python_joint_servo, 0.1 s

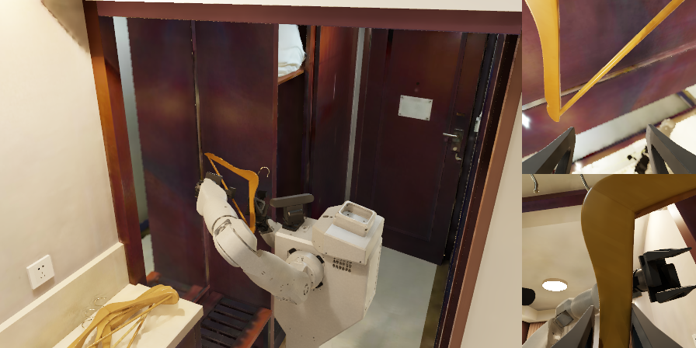R joints -13 -23 10 139 -90 -8 29, 342 -93 289, 0 52 86, 99 13 -7, 28. L joints -5 136 34 -117 35 -26 10, 465 20 382, 39 -86 -33, 9 39 -92, 58. Torso joints -310. Base. Head -43 18. Camera -535 1447 1196, 44 -80 -40, -88 -48 0
right.servo_j([-0.222, -0.409, 0.175, 2.422, -1.572, -0.132, 0.513])
right.gripper.move(0.028)
left.servo_j([-0.080, 2.368, 0.599, -2.048, 0.618, -0.445, 0.178])
left.gripper.move(0.058)
torso.move(-0.310)
base.move(0.000, 0.000, 0.000)
head.move(-0.754, 0.313)

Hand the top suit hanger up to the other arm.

right.servo_j([-0.196, -0.440, 0.055, 2.454, -1.549, -0.103, 0.597])
right.gripper.move(0.000)
left.servo_j([0.016, 2.318, 0.525, -2.069, 0.691, -0.399, 0.352])
left.gripper.move(0.063)
